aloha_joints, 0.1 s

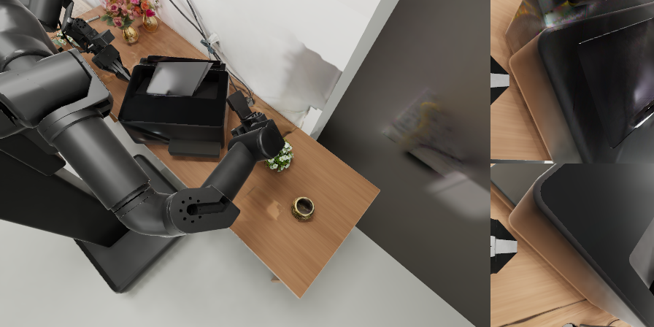R joints 5 -63 11 -101 -11 8 65, 355 -318 107, 7 59 -80, 99 -11 1, 0. L joints 24 67 -15 -145 20 45 -26, 233 151 109, 18 -56 -81, -95 -30 -1, 0. Camera 12 -648 863, 33 27 -90, 69 -72 4
[0.418, 1.164, -0.259, -2.525, 0.347, 0.783, -0.457, 0.00, 0.095, -1.103, 0.184, -1.755, -0.184, 0.134, 1.142, 0.00]

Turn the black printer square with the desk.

[0.335, 1.136, -0.338, -2.488, 0.308, 0.784, -0.493, 0.00, 0.086, -1.091, 0.206, -1.743, -0.164, 0.116, 1.144, 0.00]
